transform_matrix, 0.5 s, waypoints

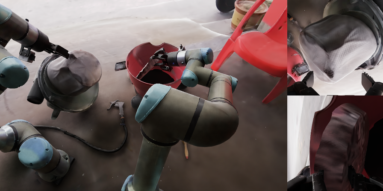R 656 12 254, 14 84 -52, -9 -51 -85, 44. L 371 363 428, 48 1 -88, -1 100 0, 87. Camera -73 -208 975, 55 21 -81, 36 -93 0
right matrix: 0.987 -0.086 0.137 0.656 -0.162 -0.512 0.844 0.012 -0.003 -0.855 -0.519 0.254; gripper: 0.044
left matrix: -0.876 -0.013 0.482 0.371 -0.011 1.000 0.009 0.363 -0.482 0.002 -0.876 0.428; gripper: 0.087

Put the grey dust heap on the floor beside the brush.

right matrix: 0.987 -0.131 0.093 0.659 -0.161 -0.806 0.569 0.032 0.001 -0.576 -0.817 0.236; gripper: 0.045
